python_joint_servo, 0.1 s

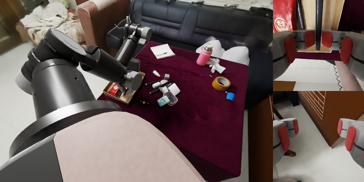R joints -108 91 -112 111 -28 -49 -154, 538 -417 41, 75 -1 -66, -1 -100 1, 106. L joints -125 -85 65 -80 10 125 -7, 273 570 54, -17 -10 -98, 53 -85 0, 11. Torso joints 118. Base. Head 58 52. Camera 42 66 776, 33 52 -79, 85 -53 0
right.servo_j([-1.892, 1.588, -1.948, 1.933, -0.491, -0.857, -2.693])
right.gripper.move(0.106)
left.servo_j([-2.188, -1.484, 1.135, -1.399, 0.176, 2.187, -0.120])
left.gripper.move(0.011)
torso.move(0.118)
base.move(0.000, 0.000, 0.000)
head.move(1.012, 0.905)

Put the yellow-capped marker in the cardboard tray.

left.servo_j([-2.186, -1.484, 1.134, -1.396, 0.176, 2.180, -0.120])
left.gripper.move(0.010)
head.move(1.011, 0.906)
